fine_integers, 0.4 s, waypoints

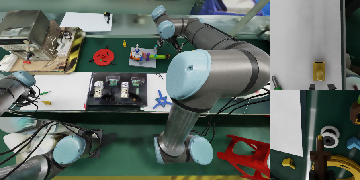R 634 -319 171, -14 -65 -74, 96 9 -25, 20. L 268 670 94, 0 0 -100, -100 2 0, 20. Camera 76 1 753, 38 0 -93, 1 -100 0
63367,-31943,17094,16983,20441,-8974,2009,26831,66954,9431,21949,-22465,35,1995

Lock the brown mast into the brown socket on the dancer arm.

67614,-26612,16701,17732,17696,-7188,35,26809,66937,9416,21949,-22466,32,2008
